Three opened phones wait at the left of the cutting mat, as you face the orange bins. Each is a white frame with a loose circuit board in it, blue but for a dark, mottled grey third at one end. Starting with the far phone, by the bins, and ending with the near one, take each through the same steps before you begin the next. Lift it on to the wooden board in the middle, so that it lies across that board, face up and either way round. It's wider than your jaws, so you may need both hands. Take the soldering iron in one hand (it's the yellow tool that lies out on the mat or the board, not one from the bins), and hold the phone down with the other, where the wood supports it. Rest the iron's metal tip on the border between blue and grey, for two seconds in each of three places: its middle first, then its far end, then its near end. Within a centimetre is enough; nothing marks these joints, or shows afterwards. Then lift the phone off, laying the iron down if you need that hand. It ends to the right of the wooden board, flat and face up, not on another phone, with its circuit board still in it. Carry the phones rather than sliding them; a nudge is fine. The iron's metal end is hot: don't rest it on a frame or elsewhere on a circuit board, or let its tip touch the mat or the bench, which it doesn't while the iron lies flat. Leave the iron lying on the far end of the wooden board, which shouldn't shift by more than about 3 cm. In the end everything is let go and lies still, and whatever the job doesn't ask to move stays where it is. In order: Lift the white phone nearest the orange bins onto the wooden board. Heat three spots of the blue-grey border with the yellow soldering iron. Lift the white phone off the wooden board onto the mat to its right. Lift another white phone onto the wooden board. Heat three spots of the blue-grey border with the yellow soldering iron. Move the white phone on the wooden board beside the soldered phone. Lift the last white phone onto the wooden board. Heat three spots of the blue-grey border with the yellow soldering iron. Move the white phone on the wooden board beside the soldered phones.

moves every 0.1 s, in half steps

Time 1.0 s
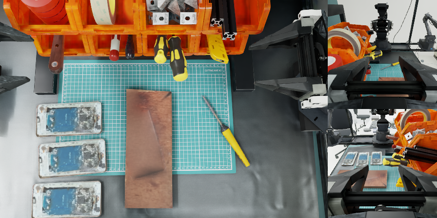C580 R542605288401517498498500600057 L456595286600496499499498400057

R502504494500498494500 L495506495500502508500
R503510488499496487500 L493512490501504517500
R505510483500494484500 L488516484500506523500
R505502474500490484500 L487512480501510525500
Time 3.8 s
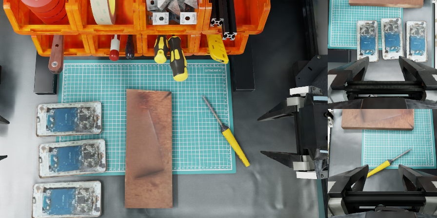C580 R553630260439579501499497600057 L432630259556583499503497400057

R501488490 L499504498
R498486493
R498486493
R498486493
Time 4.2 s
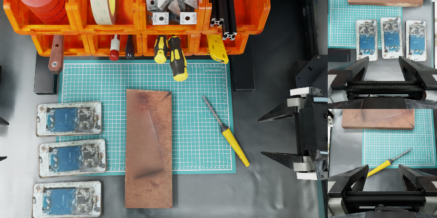C580 R553630260439579501499497600057 L431630259556583499503497400057

R498486493
R497488495
R499492498
R498496499
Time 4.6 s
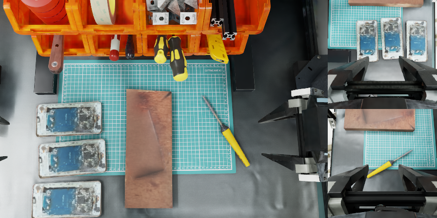C580 R553629259438578500498498600057 L432630259557582500502498400057

R499496498
hold
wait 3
R483506501496508499500 L497506503503508505500
R464514502495518496500 L496510505506516508500
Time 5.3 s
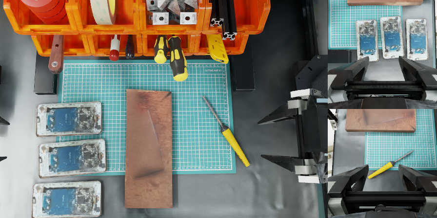C580 R551629258438578500500500600057 L431631259555583499498500400057

R440524506491530493500 L495516509507524510500
R427528509490538493500 L497520512507528512500
R446520508493526496500 L498514508504520509500
R446520508492526498500 L497512510504518507500
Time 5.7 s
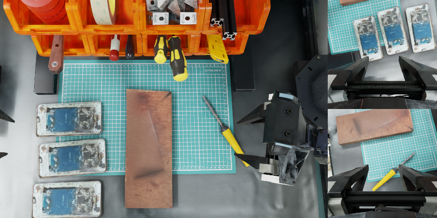C580 R541633259441580507518505598057 L431634261549587496481506402057

R436524507490532497500 L493514509506526508500
R447520510493528496500 L496512507505520505500
R443520509492528498494 L498514508505518505495
R436524507490532497494 L496516507508524508495
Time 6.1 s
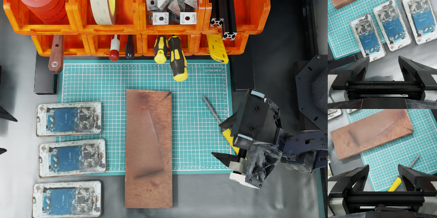C580 R532637259444582513536510593053 L430637262545589493466511407054

R449518511492526498500 L498512506505518505500
R445518512492528500500 L498514508505518505500
R435520509490532499500 L496516507509524507500
R449516511492526500500 L498514508507518506500
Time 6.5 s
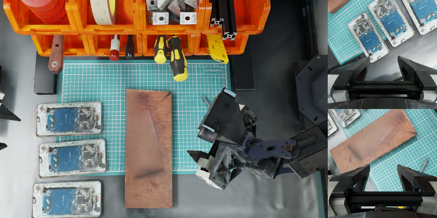C580 R521641259447583518551514585051 L429639264541591493451515414053

R447518512492528500500 L498516508507520504500
R437522511489532501500 L496518507509524505500
R451518513492526500500 L498514508507518504500
R448516517491528502495 L498516508507520504495
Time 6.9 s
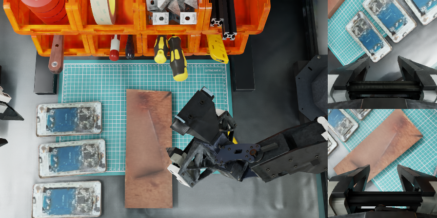C580 R512645259450584522564519575050 L429642265538592494439520423052

R437516518489534501495 L497518510512526503495
R453512518492526500500 L498514506508518502500
R452510524493528502500 L496514507508518500500
R441512525491532504500 L495518509510526501500
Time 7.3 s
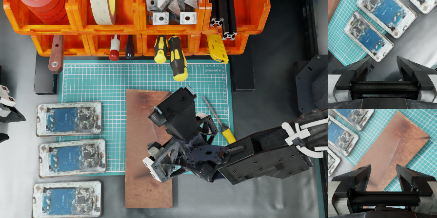C580 R502648261453584526575523562047 L428645266535593495428524435049

R433514533488538505500 L497522512515532500500
R430514541488538505500 L496524513515532500500
R432508543490538507500 L496524513515530498495
R436508544490536507500 L496524513516530496495
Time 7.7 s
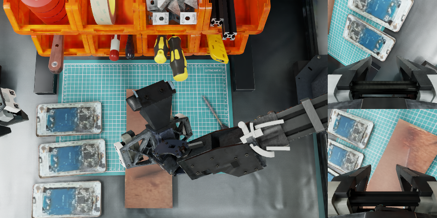C580 R490652265456585530586529542047 L428649269535594498416531455045

R436506544490536507495 L497522512516532496500
R437506547490536507495 L495524511514534496500
R437504549492536508500 L495524509514534494500
R437502547493534510500 L495524511512532493500
